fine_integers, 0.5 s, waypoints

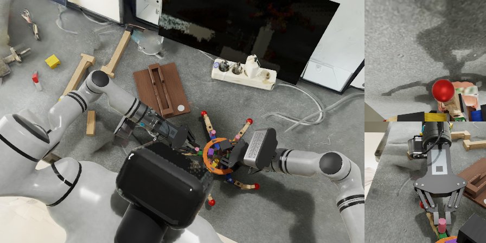R 298 -22 104, -5 71 -71, 100 8 0, 26. L 273 57 86, 8 -88 -46, 100 8 2, 11. Camera 2 -65 1013, 32 19 -93, 51 -86 0
29773,-2233,10359,-16806,-18176,-6996,2600,27257,5661,8584,14880,15942,-8823,1142

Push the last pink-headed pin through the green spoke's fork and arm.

29785,-2235,10360,-16800,-18176,-7016,0,27136,5749,8208,14846,15972,-8831,420
